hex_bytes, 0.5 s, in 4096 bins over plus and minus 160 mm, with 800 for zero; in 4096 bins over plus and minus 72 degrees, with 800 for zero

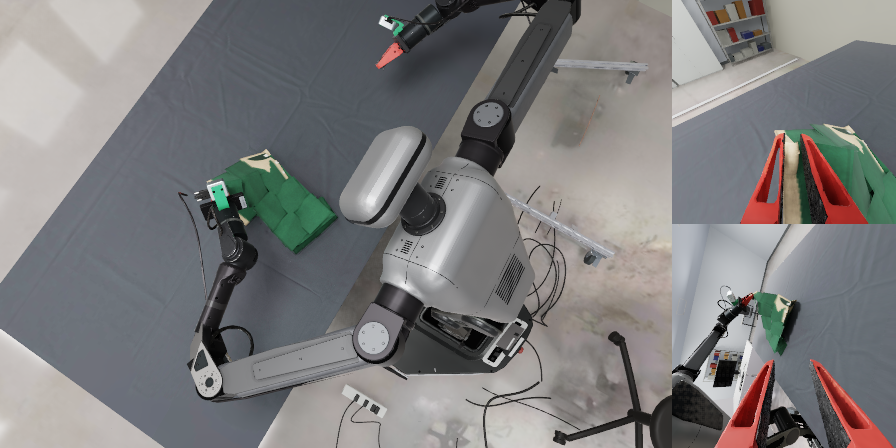R 128 1144 662, -76 38 -53, 4 84 54, 36. L -301 1150 318, -36 45 82, 93 12 35, 16. Camera 1363, 0 98 19, 100 0 0

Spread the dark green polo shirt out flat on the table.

800800800800800800A1FC053C04F886E88F880FFF
